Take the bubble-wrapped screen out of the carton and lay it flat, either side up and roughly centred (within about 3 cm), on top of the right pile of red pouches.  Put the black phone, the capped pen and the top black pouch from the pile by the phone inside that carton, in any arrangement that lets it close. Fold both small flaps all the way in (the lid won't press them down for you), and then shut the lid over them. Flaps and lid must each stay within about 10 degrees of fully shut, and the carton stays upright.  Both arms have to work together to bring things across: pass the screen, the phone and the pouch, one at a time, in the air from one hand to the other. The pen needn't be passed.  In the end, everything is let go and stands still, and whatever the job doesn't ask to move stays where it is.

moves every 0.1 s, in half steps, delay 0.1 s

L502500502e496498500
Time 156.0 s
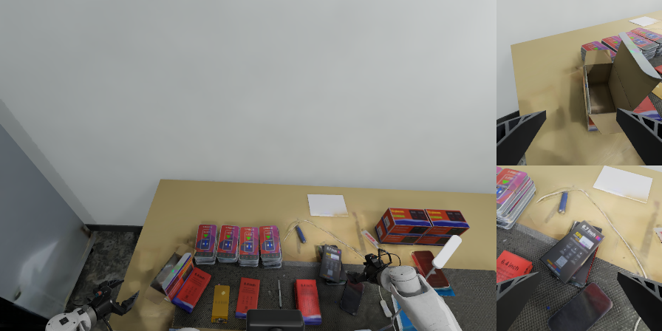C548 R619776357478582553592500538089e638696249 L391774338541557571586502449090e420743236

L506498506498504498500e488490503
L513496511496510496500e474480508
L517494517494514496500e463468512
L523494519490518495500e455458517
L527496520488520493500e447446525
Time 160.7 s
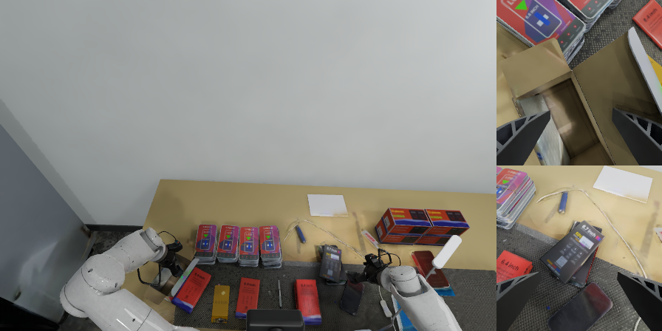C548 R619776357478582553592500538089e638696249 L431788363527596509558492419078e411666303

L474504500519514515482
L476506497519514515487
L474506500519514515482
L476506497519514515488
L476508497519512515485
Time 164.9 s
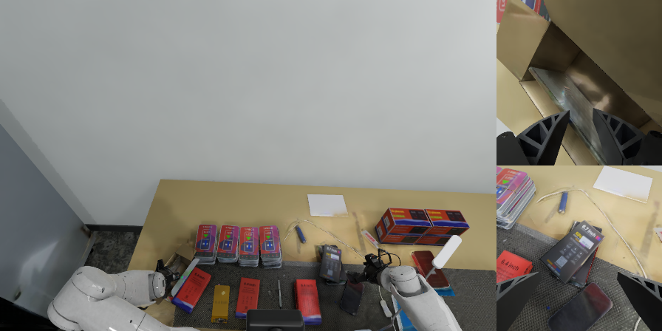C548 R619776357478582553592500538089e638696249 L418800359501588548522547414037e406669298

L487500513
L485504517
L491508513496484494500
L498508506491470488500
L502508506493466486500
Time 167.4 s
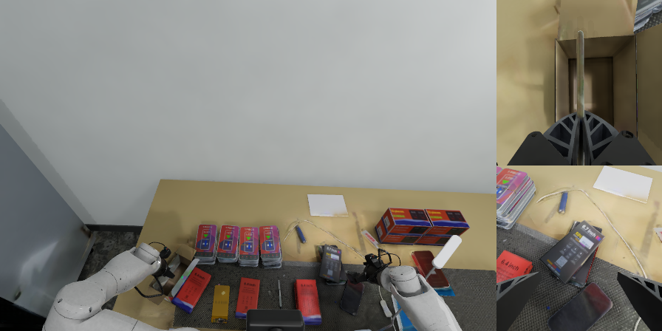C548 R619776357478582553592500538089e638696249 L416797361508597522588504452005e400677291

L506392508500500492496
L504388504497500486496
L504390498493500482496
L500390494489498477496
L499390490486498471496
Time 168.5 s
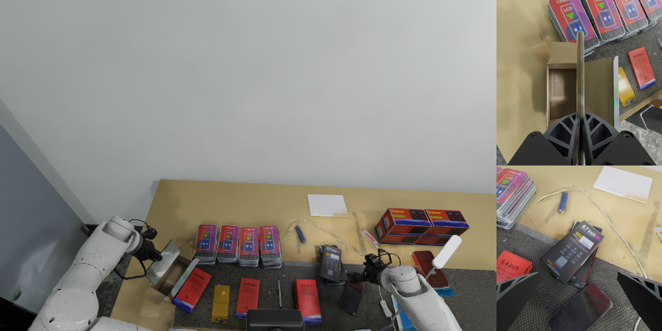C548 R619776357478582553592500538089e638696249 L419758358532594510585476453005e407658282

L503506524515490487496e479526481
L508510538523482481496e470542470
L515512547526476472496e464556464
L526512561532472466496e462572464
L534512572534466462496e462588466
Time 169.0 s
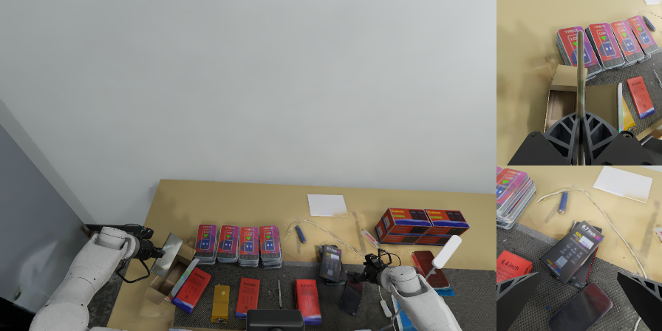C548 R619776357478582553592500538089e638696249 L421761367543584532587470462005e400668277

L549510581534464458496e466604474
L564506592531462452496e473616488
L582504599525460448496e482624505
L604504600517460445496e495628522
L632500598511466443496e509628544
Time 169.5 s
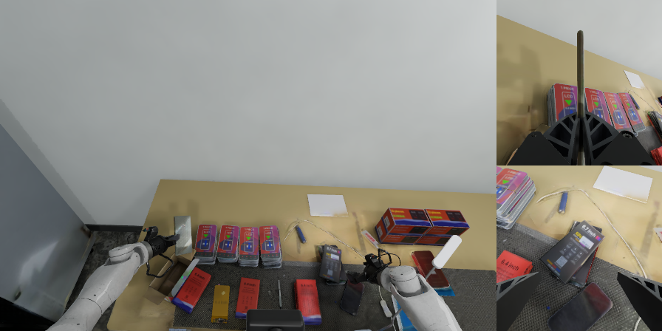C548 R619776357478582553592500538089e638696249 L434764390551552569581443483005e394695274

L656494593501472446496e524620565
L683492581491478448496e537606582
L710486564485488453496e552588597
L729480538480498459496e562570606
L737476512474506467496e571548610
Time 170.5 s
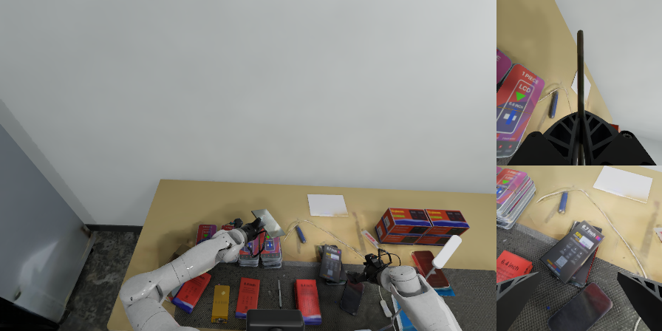C548 R619776357478582553592500538089e638696249 L529764401563548560540413528005e420727316

L610488431484518505496e555480551
L575492447490514507496e540482536
L542494469494508504496e525488521
L519494487e511494509
L506496498
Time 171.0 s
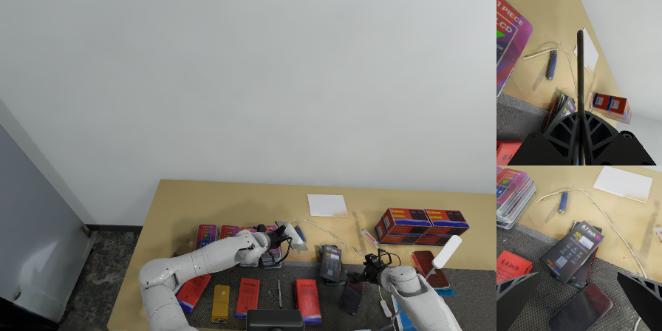C548 R619776357478582553592500538089e638696249 L549763388567557547547418533005e431723326

hold
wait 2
R502504502502498496500e500500502
R504516506503496486500e502500508
R505532512506490474500e503502516
R497538520514482463500e505502524
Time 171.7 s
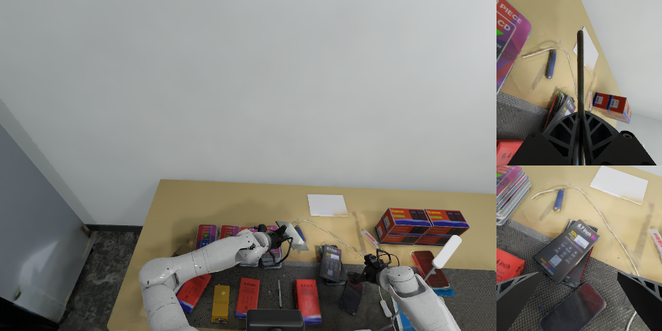C548 R621777358482582554592495539089e638696250 L550763388567557547547418533005e431723326

R488536529519476457500e506504530
R466528536525470456500e506508534
R438514540534466460500e506510538
R408498538542462465500e504512538
R378484529545458475500e502516538
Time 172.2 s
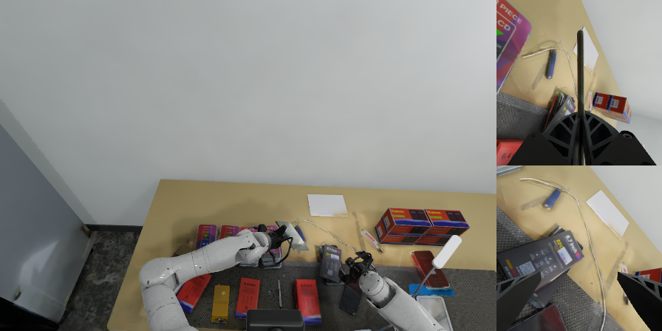C548 R615782368499568574567446550089e639697258 L550763388567557547547418533005e431723326

R357470517547456485500e502518538
R346454501548458497500e500520534
R347446481544462505500e500520530
R360442468539468510500e500520526
R384448463531474514500e499518522
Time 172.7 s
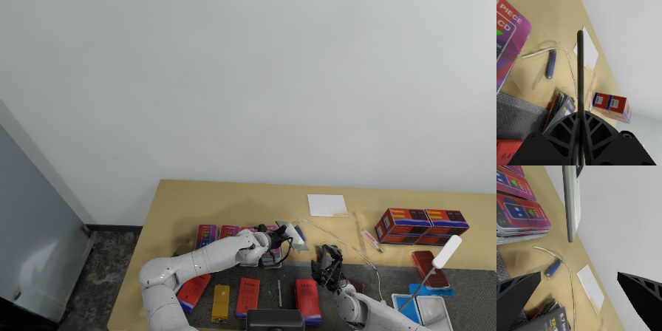C548 R582771372476533591545421541089e640701266 L550763388567557547547418533005e431723326

R414456467523480515500e499514516
R451476477513488509500e499508510
R479492489504496504500e500504504
R494498498
hold
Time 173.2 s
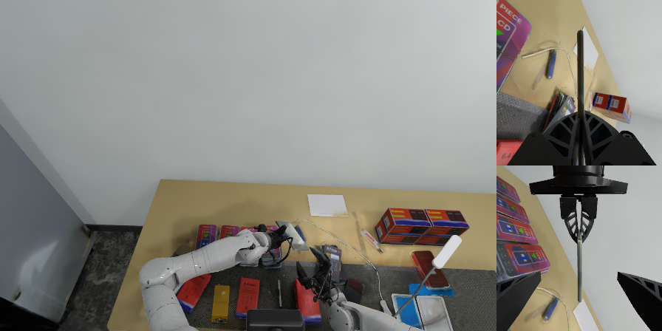C548 R564762365461514591547418533089e639704269 L550763388567557547547418533005e431723326

hold
hold
R494500506500500500471
R493500512500500500471
R493502516500500500484
R495504516
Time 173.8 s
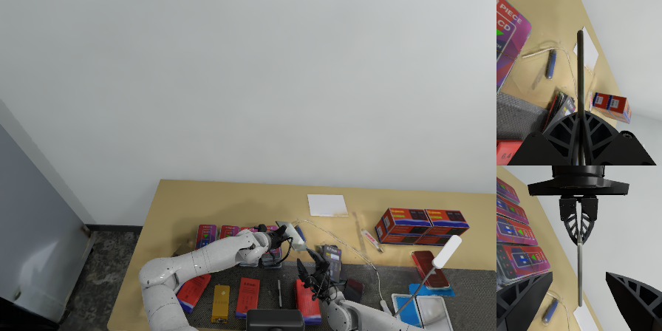C548 R563762367461514591547418533062e639705271 L550763388567557547547418533005e431723326

R495502514
R497502510
R497502510502500500463
R497502510500500500463
R499500510500500500477
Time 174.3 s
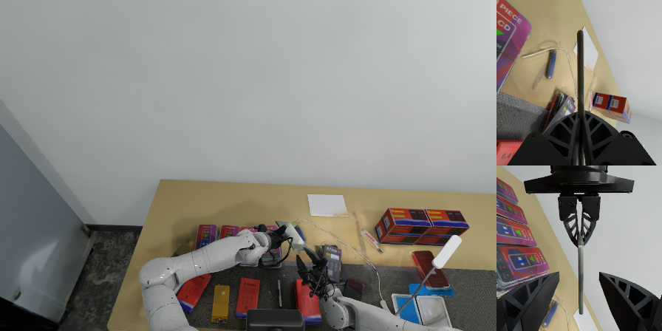C548 R561763369461514591547418533038e639707273 L550763388567557547547418533005e431723326

R499500510
R499502510
R497502510
R497502510
R497502510
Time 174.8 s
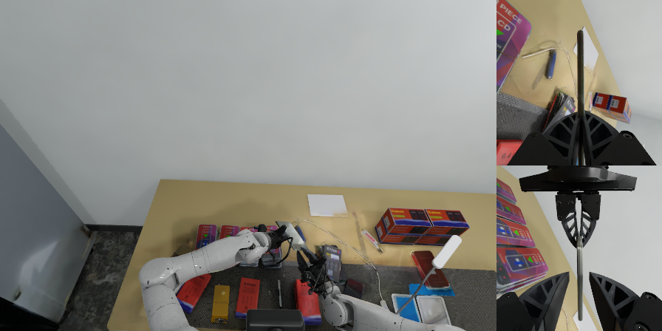C548 R561763371461513591547418533024e638708275 L550763388567557547547418533005e431723326

R499502510
R498502508
R498502508
R497502510
R498502508
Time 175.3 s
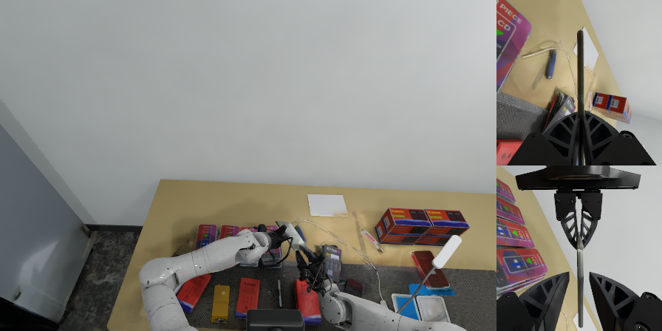C548 R560763373461513591547418533024e638709277 L550763388567557547547418533005e431723326

R500500502500500498488
R502500500500500498488
R502500500500500500482
R500500500500500500487
hold
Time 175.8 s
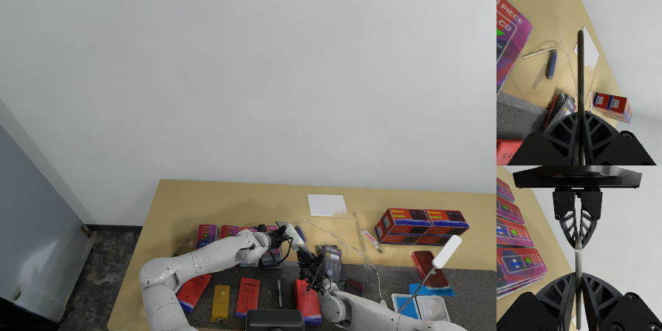C548 R560763374461514591547418532005e638709277 L550763387567558546547418533005e431723326

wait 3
L500500500502500500536
L500500500500500500536
L489496491500500500526
L483488485500500500507
L477486485
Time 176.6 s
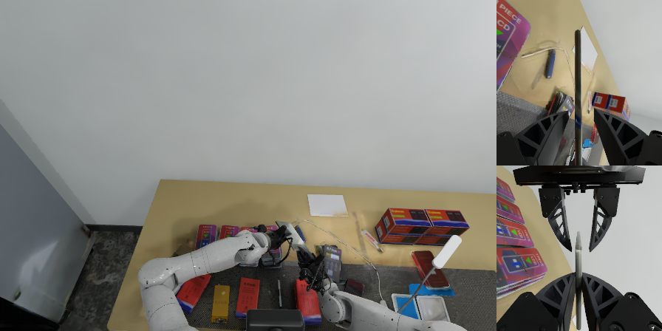C548 R560763374461514591547418532005e638709277 L549762387568557547547418532039e430723326

L477486487e481506485
L475486487e481508483
L477488485
L481494489
L488498493
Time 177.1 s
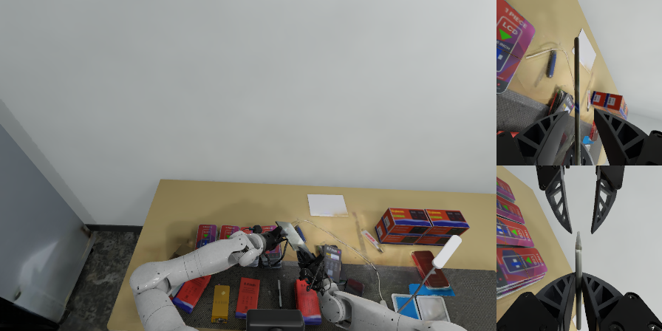C548 R560763374461514591547418533005e638709277 L544757384568556547546417532039e426723323

L494502494
L496502496
L496504498
L496504500
L498504500
L498504498
L498504498
L498504498
L498504498
L498504498
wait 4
R507516490500502494496e500500496
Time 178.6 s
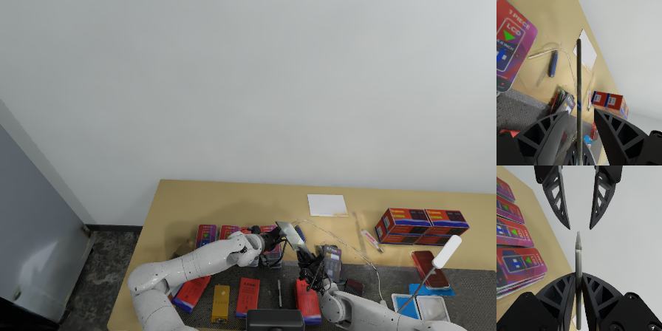C548 R560763374461514591547418533005e638709277 L543757383568557547547418532039e424723322

R526558460495506480496e501502488
R547602417490510465496e503504478
R561620376489510453496e504502470
R559614346491506446496e504498466
R548588333493498446496e504496468
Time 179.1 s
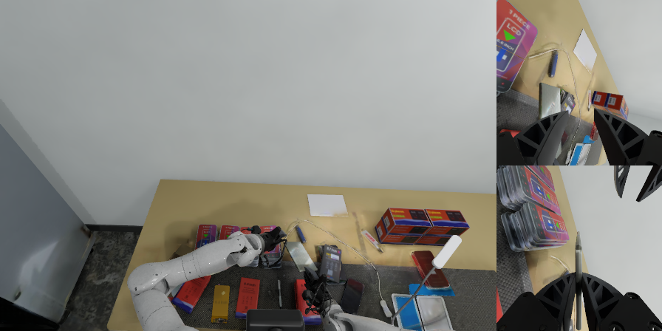C548 R569783355473527592523409534005e638710273 L543757383568557547547418532039e424723322

R533556342493494454496e504490470
R520530371496492466496e503490478
R509512419499492480496e501492486
R506504468500498492496e502496494
R504500494
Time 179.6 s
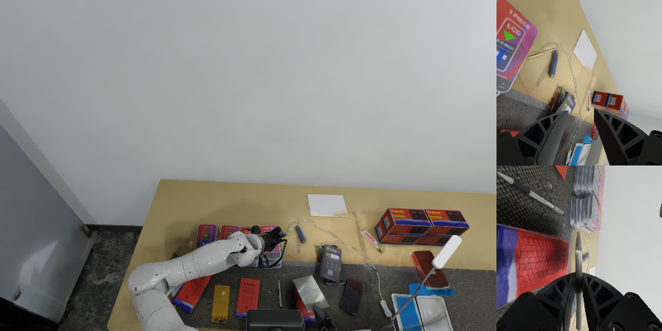C548 R575793325478537590492407536005e639709267 L543757383568557547547418532039e424723322

hold
hold
hold
R500510500
R500522500500502500496
R500526500
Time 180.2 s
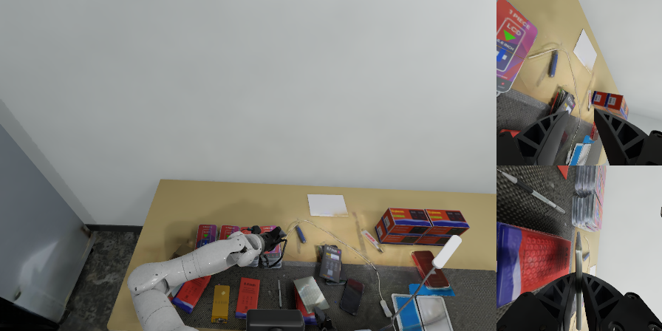C548 R576794324479537590492407536005e639710268 L543757383568557547547418532039e424723322

R500524500500502500496
R502524496500502500514
R502524494500500498511
R502526492500500498523
R504526492500500500515
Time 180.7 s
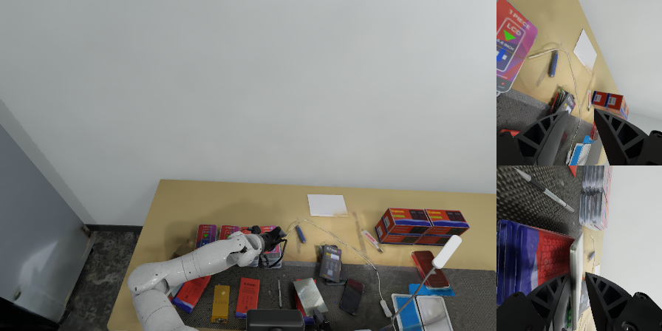C548 R576801324481538591492407537019e637716270 L543757383568557547547418532039e424723322

R504526492500500500524
R504524492500500500516
R503514482500500500508
R506506474
R508502471
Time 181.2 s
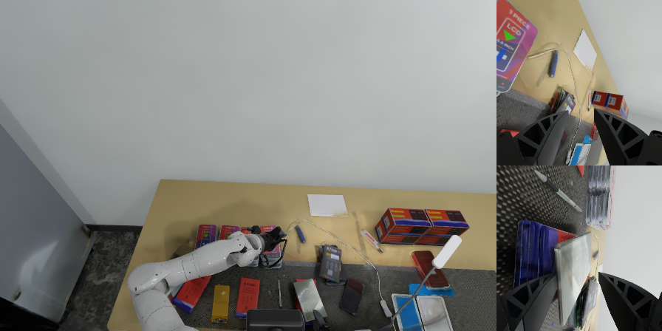C548 R576805320481537591493407536045e636720271 L543757383568557547547418532039e424723322

R508500471
R509492477
R507488482
R503478490
R504474492
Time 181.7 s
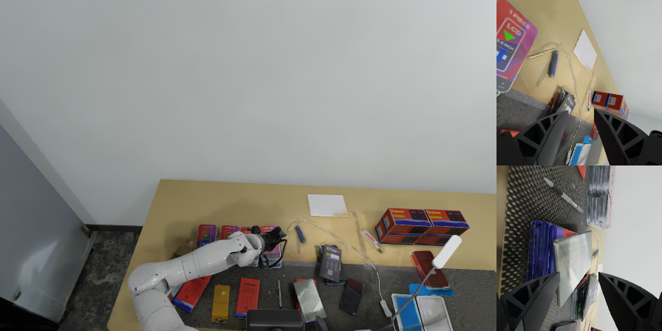C548 R577803315481537591493407536045e637718269 L543757383568557547547418532039e424723322

R504472494
R504472494
R504472496
R504474496
R504480496
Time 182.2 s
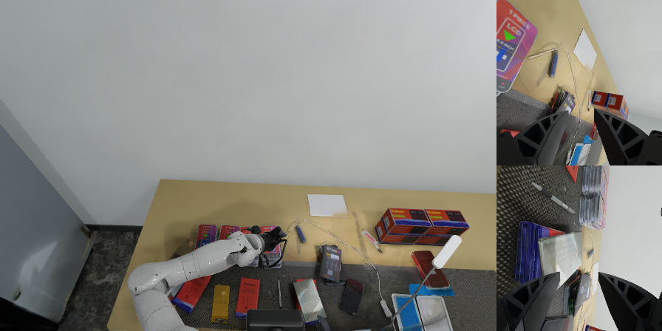C548 R578796314480537591493407536045e638712267 L543757383568557547547418532039e424723322

R502488498
R502496498
hold
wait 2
R504504506e500498500
R512512527496502496500e500496502
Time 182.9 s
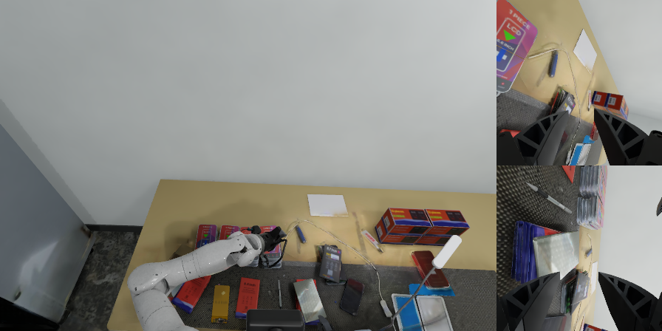C548 R578794313481537591493407537045e639710266 L543757383568557547547418532039e424723322

R525520555494508492500e500494504
R533520578492512492500e500492506
R536516594490514495500e500490508
R540508604490514497500e502486506
R540498606488516497500e502486506
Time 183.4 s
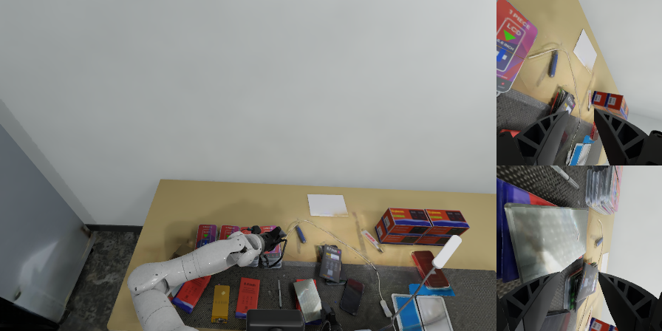C548 R585800330491547588491412547045e639708268 L543757383568557547547418532039e424723322

R540488604488516499500e502486504
R532476596488514503500e502486504
R525470585490512505500e502486502
R516466569492510504500e500490502
R511470549494506504500e500492500
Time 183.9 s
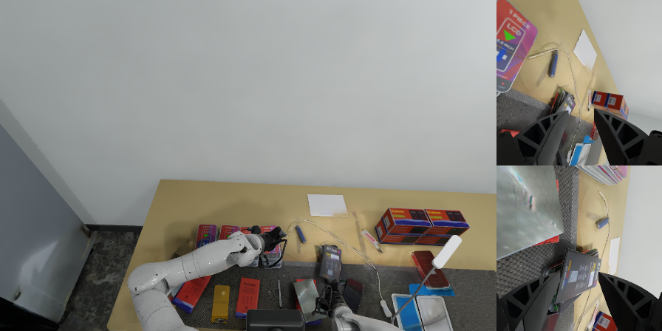C548 R594797352501559581499419559045e639705269 L543757383568557547547418532039e424723322

R506478530e500494498
R503490512e500498500
hold
hold
hold
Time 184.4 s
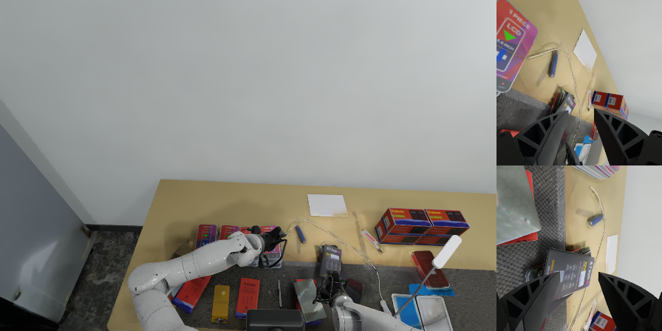C548 R595794358502560580501420560045e639704269 L543757383568557547547418532039e424723322

hold
R500512500
R500524500
R500532500
R500532500
R500532500
R500532500
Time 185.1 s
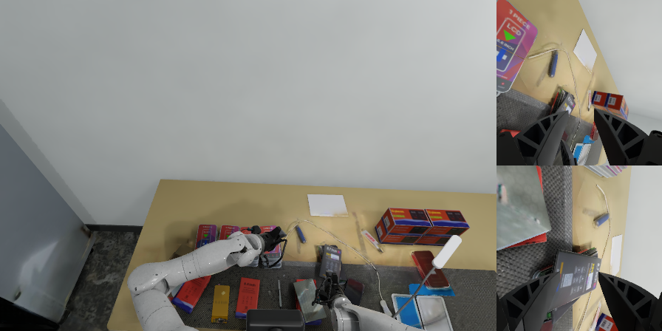C548 R595800358502560580501420560045e639707272 L543757383568557547547418532039e424723322

R500530500
R500530502
R500530504
R500532504
R500520502
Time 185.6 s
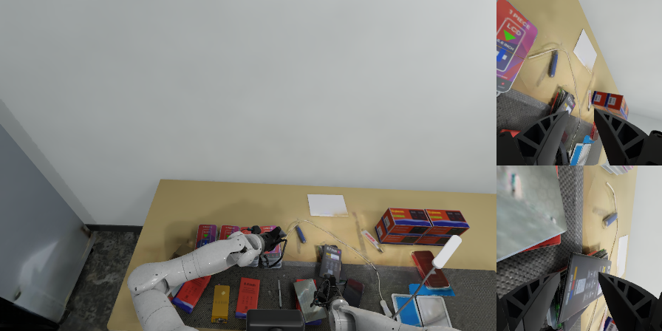C548 R595807358502560580501420560045e638711276 L543757383568557547547418532039e424723322

R500516508
R499518518
R499520522500502500495
R499518524500502500495
R500516526500500500495
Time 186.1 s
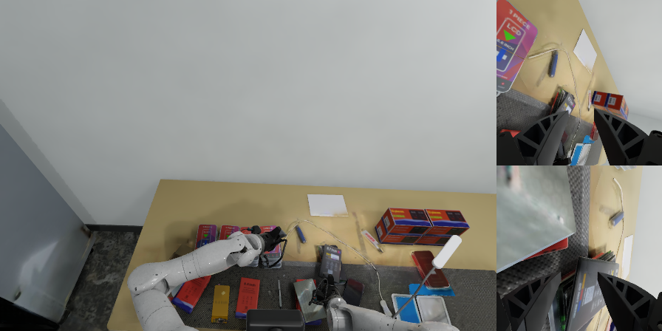C548 R595812361502560580502420560042e637715279 L543757383568557547547418532039e424723322

R502516526
R501510522502500500488
R501504516502500500489
R499494510510500499480
R500488506516500499486
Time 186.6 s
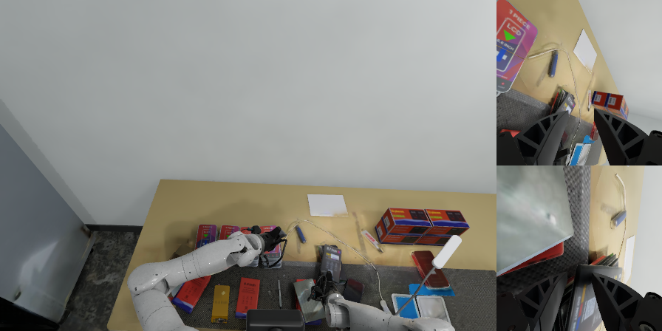C548 R595815365502560580502420560029e635717282 L543757383568557547547418532039e424723322

R500490500518500499479
R500490500518500499482
R500486498516500499485
R500478498514500499486
R500474500514500499487
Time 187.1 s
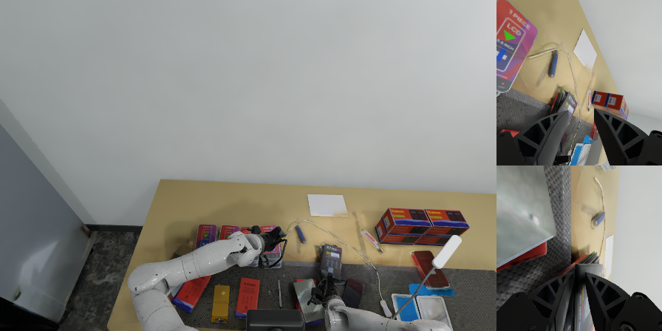C548 R595810367502545589501411545013e635720282 L543757383568557547547418532039e424723322

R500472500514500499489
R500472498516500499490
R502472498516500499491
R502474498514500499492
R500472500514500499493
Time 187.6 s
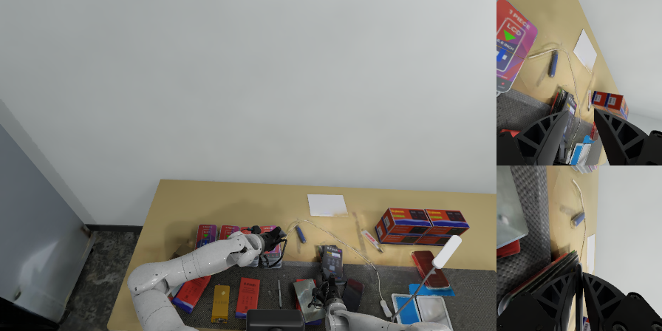C548 R595803367502533594501406533008e635720280 L543757383568557547547418532039e424723322

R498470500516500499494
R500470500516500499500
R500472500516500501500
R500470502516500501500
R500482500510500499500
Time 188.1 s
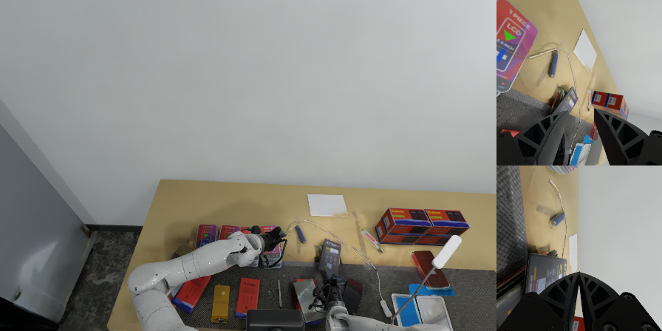C548 R595794367503519598501402519000e635721279 L543757383568557547547418532039e424723322

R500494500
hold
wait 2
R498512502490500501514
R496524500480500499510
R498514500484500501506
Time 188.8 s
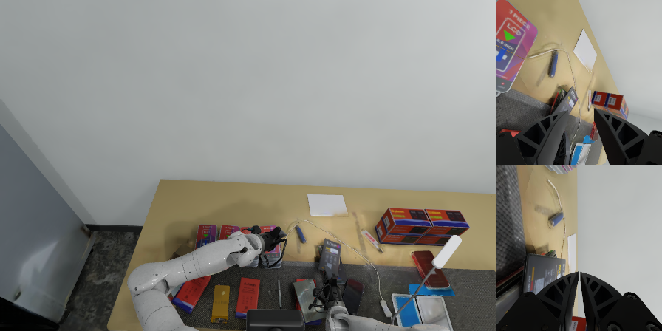C548 R595795367503519598501402519004e635721279 L543757383568557547547418532039e424723322

R498512498486500501507
R498518498482500501508
R496516500482500501505
R498514500484500501510
R498514500486500501509
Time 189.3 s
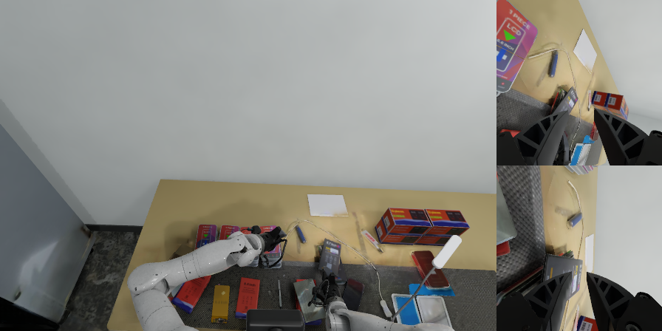C548 R594800367503536593501407536020e636718279 L543757383568557547547418532039e424723322

R498514498488500501505
R498510498488500501500
R500506498492500500500
R500504500494500500509
R498510498492500498509
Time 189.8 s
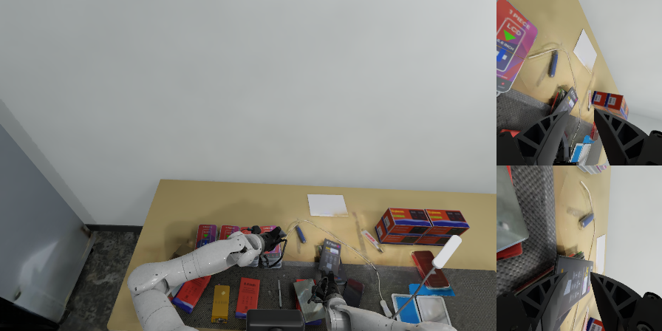C548 R594803366503545589502411545029e636716279 L543757383568557547547418532039e424723322

R498508500492500498505
R496508500492498500500
R496508500492498502500
R498508498490500501500
R500506498492500500500
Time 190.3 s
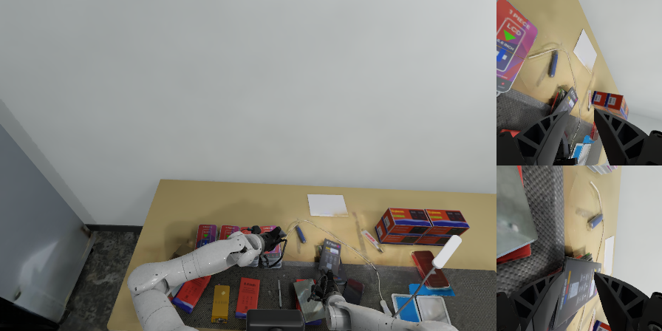C548 R594805366502552586501414551036e636715280 L543757383568557547547418532039e424723322

R498504500494500500508
R500508498494500500508
R498508498492500500505
R496510500492500500500
R496508500492500500500
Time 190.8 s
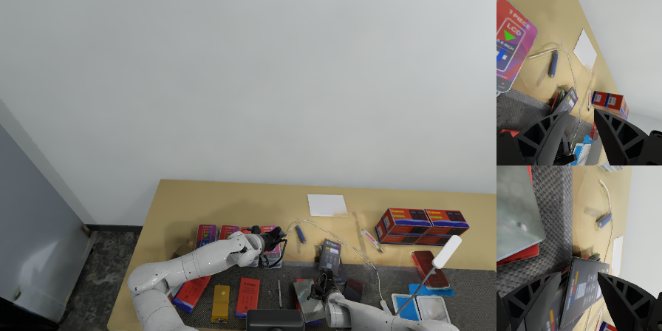C548 R594807366502557582501418557044e636715280 L543757383568557547547418532039e424723322

R498508500492500500500
hold
hold
hold
hold
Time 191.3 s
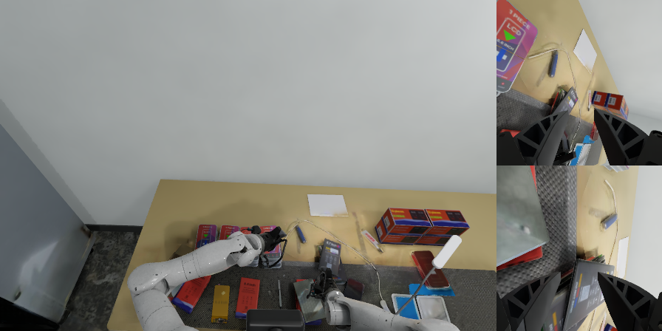C548 R593808366502560580501420560044e636715281 L543757383568557547547418532039e424723322

R501506510
R501514518
R499516524
R499518524
R499510514
R501510512500500500495
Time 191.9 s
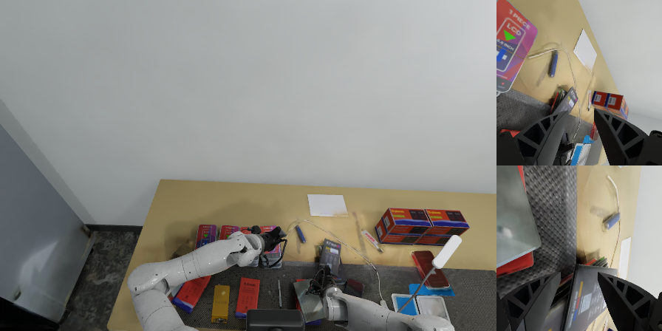C548 R593812371502560580501420560044e635717284 L543757383568557547547418532039e424723322

R501512516500500500495
R499510516
R499506516500500502489
R499506516500500502490
R501504514500500500495
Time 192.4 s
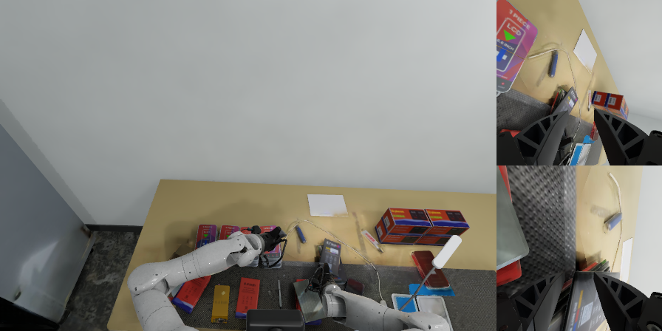C548 R594814374502560580502420560032e633719286 L543757383568557547547418532039e424723322

R498490508516500499493
R500476506534500498493
R500478496536500500487
R500478498534500500491
R500484500524500499490
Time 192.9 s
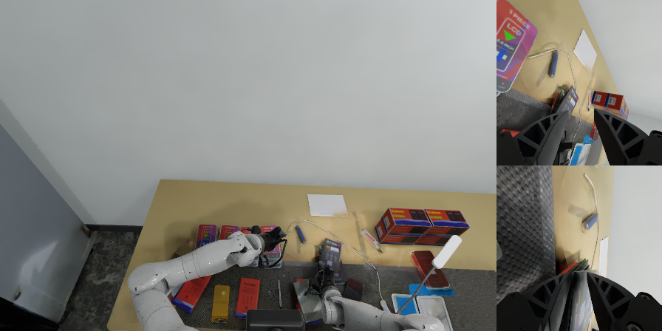C548 R594810376502543590501410543019e632723286 L543757383568557547547418532039e424723322

R500492498514500499494
R500492500512500499488
R500492500512500499492
R498496500506500502494
R498500500502500502494
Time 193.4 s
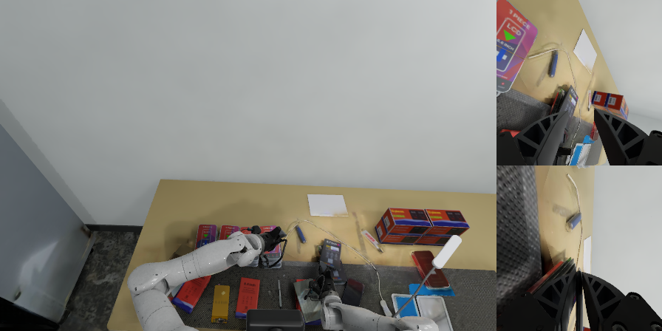C548 R594806377503528596500404528007e631727285 L543757383568557547547418532039e424723322

R500498500500500500494
hold
hold
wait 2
R500488500504500500494
R500476500506500500494
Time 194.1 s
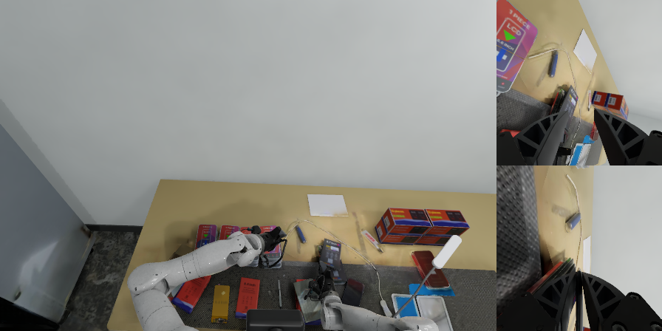C548 R594806377503527596501404527007e631727285 L543757383568557547547418532040e424723322

R500470500508500500494
R500468502508500500494
R500468502508500502494
R500466502510500501494
R500468500510500499494
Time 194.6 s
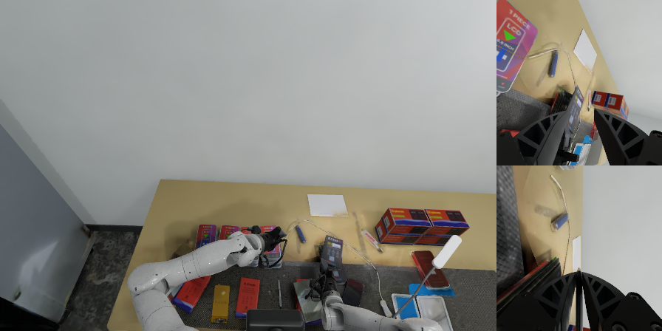C548 R594799377503521598501402521007e632725284 L543757383568557547547418532040e424723322

R500470500508500500494
R500474500506500500494
R500484500
R500492500
R500496502
